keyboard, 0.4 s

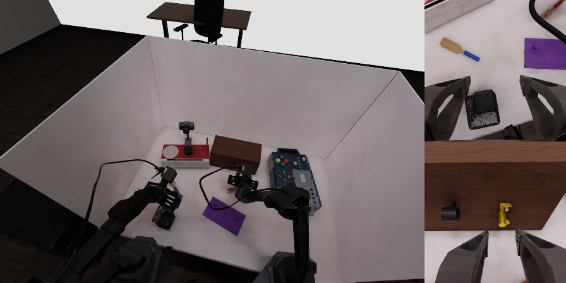R 199 903 506, 20 51 84, 97 0 -24, 29. L -145 770 323, 27 87 41, 88 -5 -47, 69. Camera 987, 2 78 63, 100 -3 0

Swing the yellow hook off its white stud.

R> d3 f4 w4 x1
